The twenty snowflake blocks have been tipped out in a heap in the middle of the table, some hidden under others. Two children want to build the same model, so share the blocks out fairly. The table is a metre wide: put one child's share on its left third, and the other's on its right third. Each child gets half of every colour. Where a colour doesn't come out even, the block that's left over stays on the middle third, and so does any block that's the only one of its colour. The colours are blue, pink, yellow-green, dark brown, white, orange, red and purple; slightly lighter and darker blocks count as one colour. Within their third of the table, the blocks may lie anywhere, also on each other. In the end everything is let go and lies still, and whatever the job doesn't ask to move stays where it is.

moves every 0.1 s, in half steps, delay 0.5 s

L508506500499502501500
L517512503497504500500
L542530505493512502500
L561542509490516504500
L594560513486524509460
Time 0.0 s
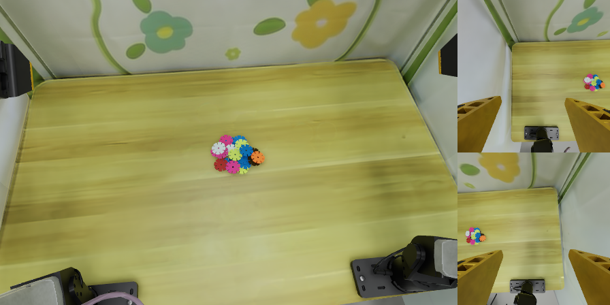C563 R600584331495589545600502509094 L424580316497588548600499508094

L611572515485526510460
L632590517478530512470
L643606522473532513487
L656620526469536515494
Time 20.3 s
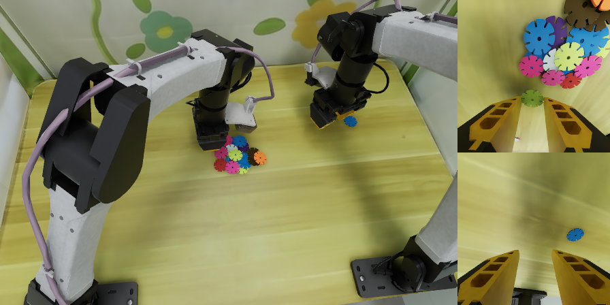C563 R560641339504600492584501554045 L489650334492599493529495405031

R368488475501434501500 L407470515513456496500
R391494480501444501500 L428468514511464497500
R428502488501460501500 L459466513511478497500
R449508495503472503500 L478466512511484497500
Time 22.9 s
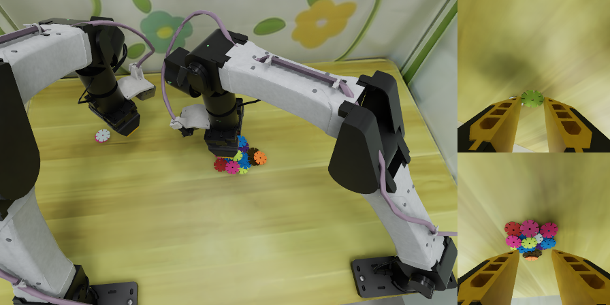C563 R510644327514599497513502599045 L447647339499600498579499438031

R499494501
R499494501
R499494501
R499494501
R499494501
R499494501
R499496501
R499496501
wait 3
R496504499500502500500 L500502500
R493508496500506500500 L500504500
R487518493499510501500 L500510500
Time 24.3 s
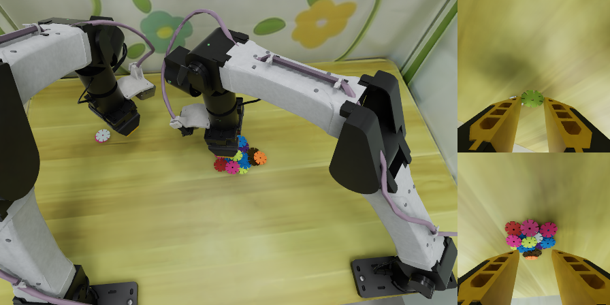C563 R510643327513599497513501599045 L447647339499600498579499438031

R481528488499516501500 L500514500
R480538486497516500500 L500522497
R484548482496516499500 L500530497
R490556485493512496500 L500536492
R498564484490508493500 L498540487494500500500
R505570486490506490500 L498542487492500500500
R508576486489504489500 L500542486492500500500
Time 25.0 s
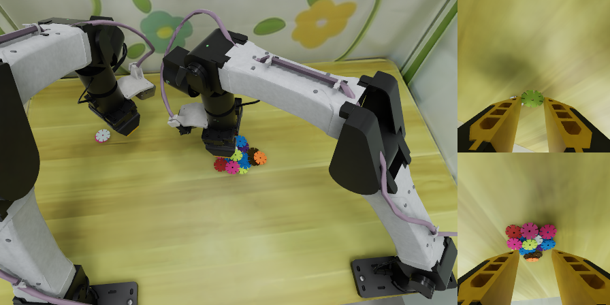C563 R508643327511599498518500598046 L447647340499600499579500438031

R514576483487502487500 L500542486492500500500
R514572483487502485500 L498542484492500500500
R515568481487502485500 L498538484490500502500
R514564483488502486500 L498536484489500500500
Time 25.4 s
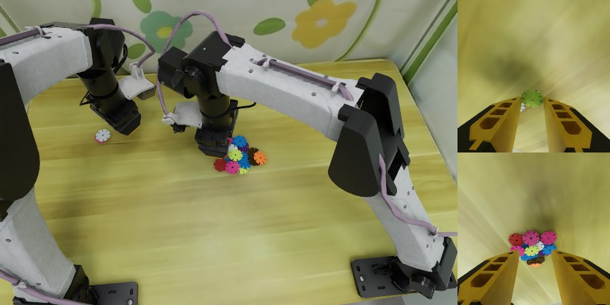C563 R504644327507600501522498597046 L447648341499600501579501438031

R513558484490500487500 L498534484489500500500
R514556483490500487500 L498534484489500500500
R514556483490500487500 L498534484489500500500
R513552484489500489500 L500532486492500500500
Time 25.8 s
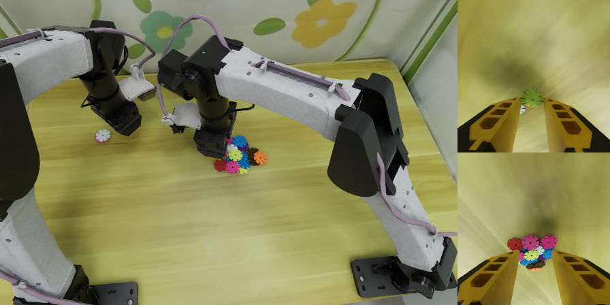C563 R504647327507600500523498597046 L447649341499600502579502438031

R508536489493500493500 L500522489494500500500
R503516494 L500510494
hold
hold
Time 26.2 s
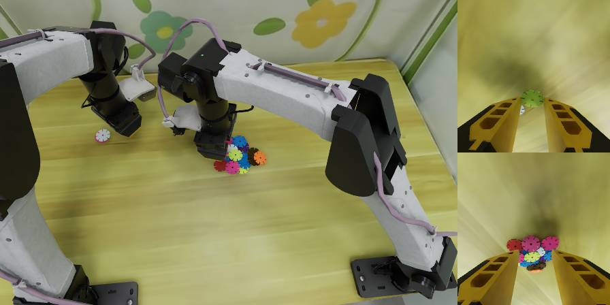C563 R505649327509600498523499597046 L447651340499600501579501438031

hold
R499500499500500500480 L500500500500500500514
R500500500500500500480 L500500500500500500514
R499488499499500501490 L500492500500500500508
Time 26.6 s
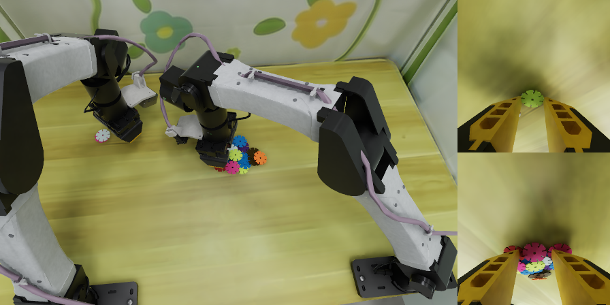C563 R506654325513599495523501597046 L447653339499600498579499438031

R497476500500500503495 L500482500
R496460501501502504495 L501464501
R496444504501502504495 L501446504
R513434518504508507505 L502428516
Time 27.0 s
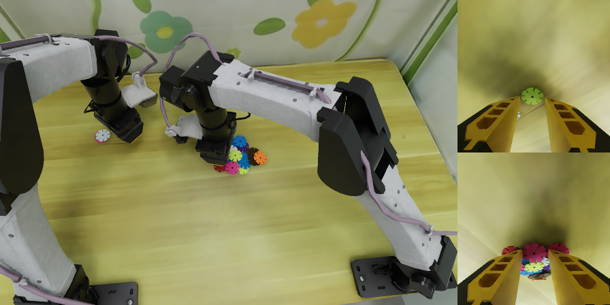C563 R506654326513599496523501597032 L447654339499600498579499438044

R526432536507514510500 L502414524511500500500
R556438543507522510500 L513414521513498498500
R578438548510528513500 L524416515516496498500
R605448555513534513500 L568428499516490498500
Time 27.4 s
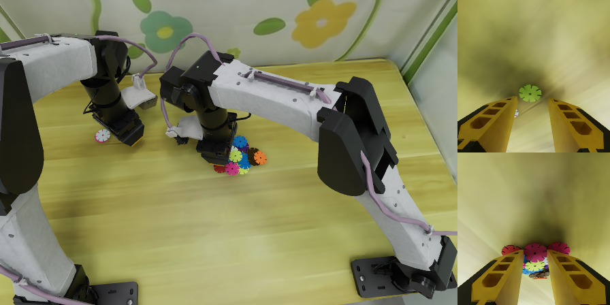C563 R508652324515599493523503597032 L447653336499600494579497438044

R624458553511538511500 L606436483514484497500
R645466557510544510500 L659446460513476496500
R656470563510548510500 L683454438510466496500
R664470567513550510500 L694462427506456494500
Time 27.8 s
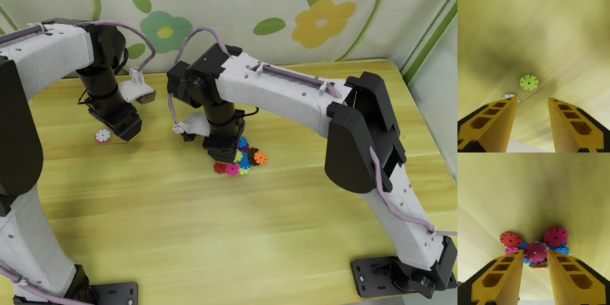C563 R514650326514599492530504595032 L447646336499600492579496439044

R664468567513548510500 L693466425506450494500
R649466562513544510500 L667468437506450494500
R635468559513538510500 L648470454507454493500
R607470548511528508500 L604486476506462494500
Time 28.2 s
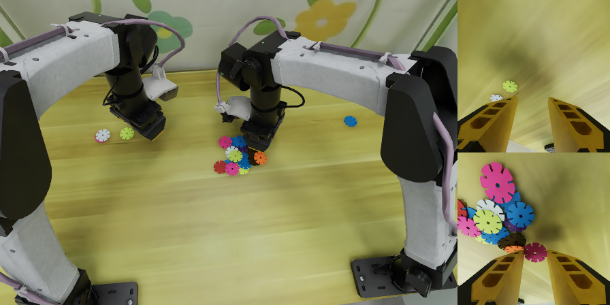C563 R536650333508599491551503586032 L469641332499600497582499443044

R587470540513522507500 L566502486503470497500
R557468530511514506500 L535508498501480499500
R536466524511508506500 L526508508503488497500
R519466518511502503500 L524506512504494496500
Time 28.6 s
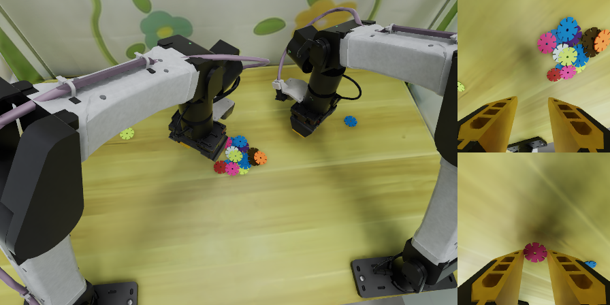C563 R562650342503600492574503567032 L499638319501600499590499456044

R512466517511500503500 L521506510506498497500
R510466515511500503500 L518502507
R510466515511500503500 L516498501
R510466515511500503500 L513498498
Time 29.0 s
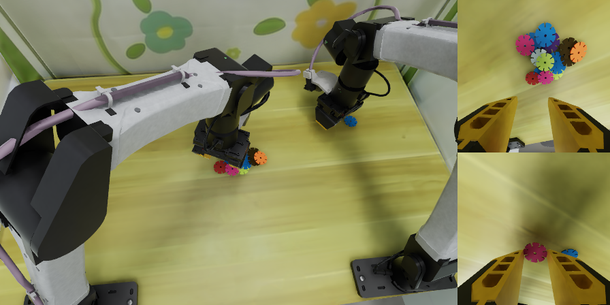C563 R572651346500600493581504559032 L504642317500600498595499468044

R510466515511500503500 L513498498
R509470514510500501500 L511498497
R506482508 L511496497
R503492506 L511496497
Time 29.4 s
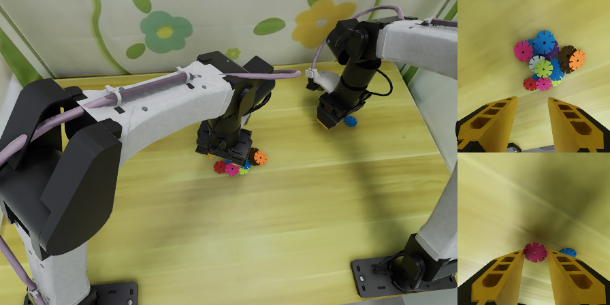C563 R572651346500600493581505559032 L505643319502600499595498469044

R503496506 L510496498
R501498504 L506496503
R501498504 L504496504
R501498504 L503494506
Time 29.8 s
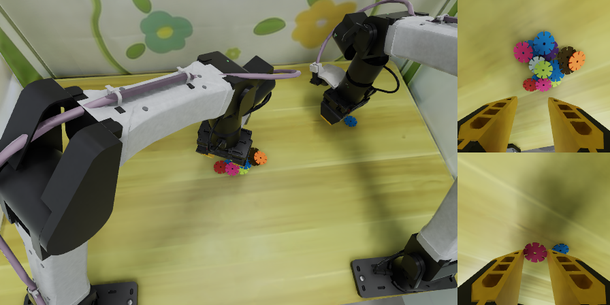C563 R573647347498600497581503559032 L506643319502600499595498469044

R501498504 L503494506
R501498504 L503494506
R500498503 L501496504
R500498503
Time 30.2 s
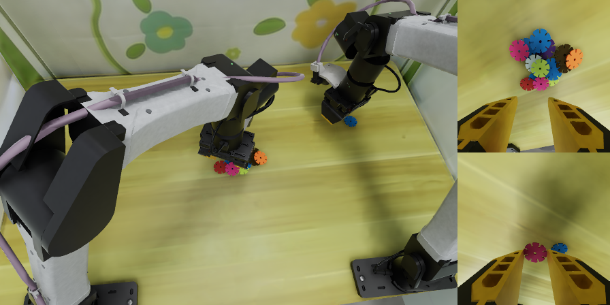C563 R573647347498600497581503559032 L507644318502600499595498469044

R500498503
R499498504
R499498504
hold
hold
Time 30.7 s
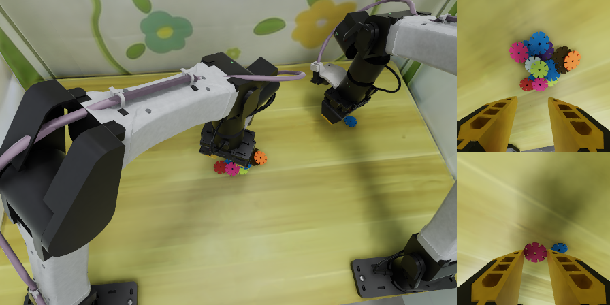C563 R573647347498600497581503559032 L507643318502600500595498469044

hold
hold
R500502500 L501504499499504501500
R501504499 L503508497499506501500
R500510497 L508520494499510504500
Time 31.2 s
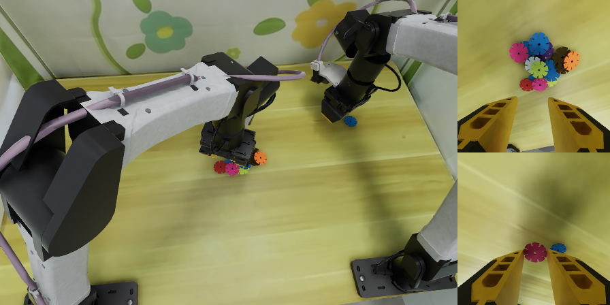C563 R573646348498600498581503559032 L507643318502600500595498469044

R500514497 L513528490499516507500
R500522497 L515534490499520507500
R501530493 L515534493499518504500
R503536489493500499500 L511530500501514501500
R504544482491500497500 L506528503503510500500
R505548477489500497500 L500526500501506501500
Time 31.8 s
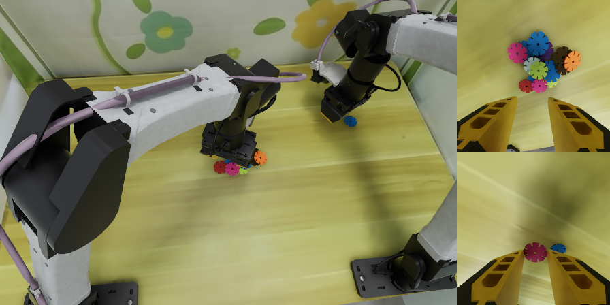C563 R573646349498600499581502559032 L508645318500600499594499467044

R507552473487500496500 L494528494499506504500
R507550473486500497500 L491528489496504504500
R507548470486500497500 L491526486496504504500
R507546470486500497500 L491520486494504503500
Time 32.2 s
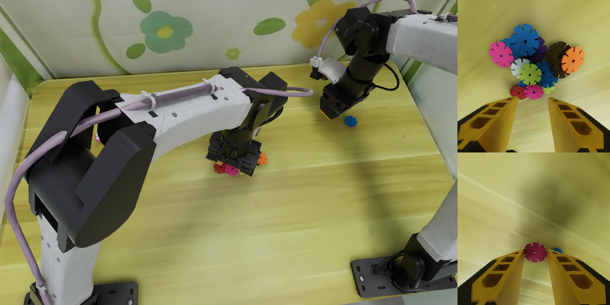C563 R572647351497600503581501559032 L511650318500600499592500461044

R508542472486500497500 L490518485494504503500
R507540473487500496500 L490518485496504504500
R508540474487500496500 L490516485494504503500
R508540474487500496500 L488516486494504503500
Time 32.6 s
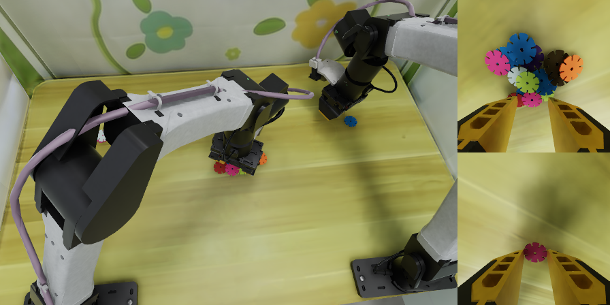C563 R572648351497600504581500559032 L512652319500600500592500461044

R505532477489500497500 L491512489
R503518489493500499500 L496508493
R501506496 L499504496
L500502497
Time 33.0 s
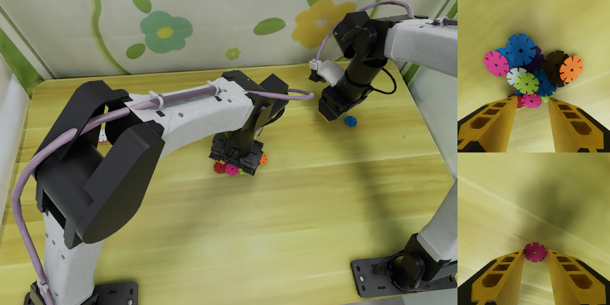C563 R573650350497600503581501559032 L511653318499600500592500461044

hold
hold
hold
R500500500500500500515 L499502499500500500481
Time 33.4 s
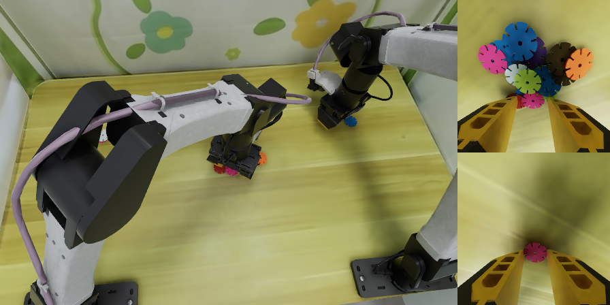C563 R573653348498600498581503559032 L510654317498600498591501459044

R500500500500500500515 L499502499500500500481
R500490500500500500509 L504486499500500497491
R500482500 L507470501501500496494
R499464501 L506456503503500494494
R496446504 L507442507504498493494
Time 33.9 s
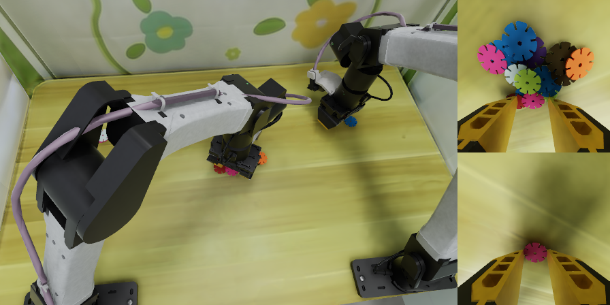C563 R573653348498600498581503559037 L510654318498600499591502459035

R475426512507494501500 L485434510503492494504
R451410519513490501500 L471426522507486493500
R411410511514482500500 L449426529510476490500
R373414499516474498500 L427436532513468490500
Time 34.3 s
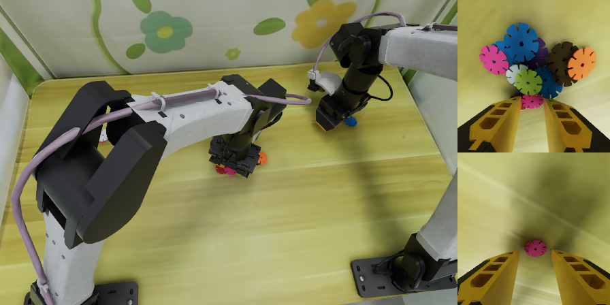C563 R574653346499600495581504559046 L510654317497600499591502459031

R337430487516468498500 L393456521508460494500
R322448480514466497500 L376472516507454496500
R314468476508464494500 L356478522507446496500
R314484470506464491500 L345476525508440497500
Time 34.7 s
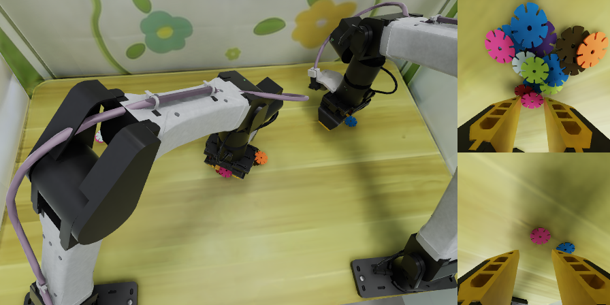C563 R570646344501600491578505562046 L505650317496600496593502462031

R333490474507468493500 L336474528508438497500
R348490478510472496500 L335474529511438497500
R384496487508480497500 L343476529511442497500
R411502494508486500500 L355476526511448500500
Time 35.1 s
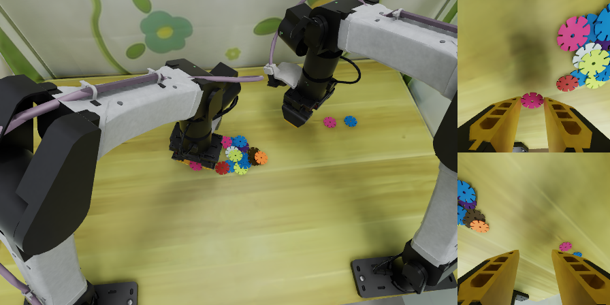C563 R542638340505600495562501579046 L484649318497600494599502483031

R449510498507494501500 L380476523511458500500
R472510500507498501500 L398476521511468500500
R483506500507500501500 L428476519510478501500
R486508497 L449476518510486501500
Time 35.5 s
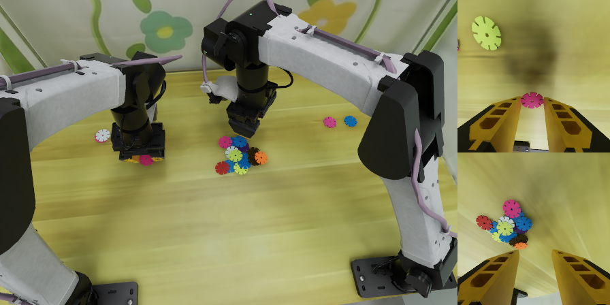C563 R517639335510599496545499589046 L456649321499600493598502519031

R490508493 L473476519510492501500
R491506492 L483476520510496501500
R491500492 L489476520510498501500
R490500493 L490476521510498501500
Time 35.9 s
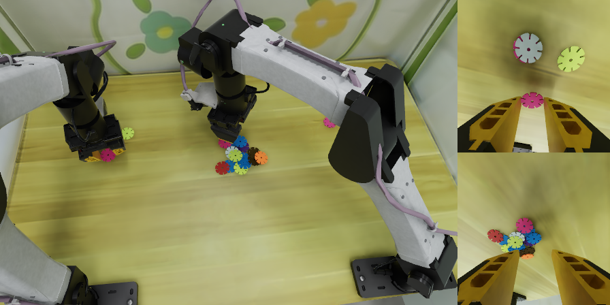C563 R513642335511599498543497590046 L438650322500600493592502540031

R491500492 L490476521510496501500
R491500492 L490476521510496501500
R491500492 L492476520510498501500
R496498496 L493480516510498501500
